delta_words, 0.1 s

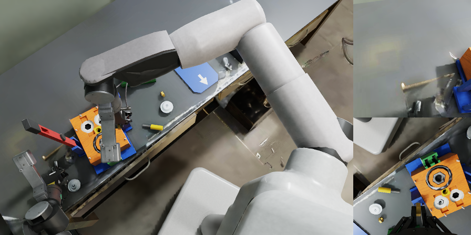R -170 782 239, -4 100 -3, -100 -4 -4, 8. L -410 941 129, -32 76 57, 88 1 48, 6. Camera 965, 0 95 32, 100 0 0

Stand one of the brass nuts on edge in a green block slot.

R left 32 down 32 near 50 tipaway 1 ccw 15 tipright 1 close 8 L right 1 down 3 near 2 tipaway 0 close 2
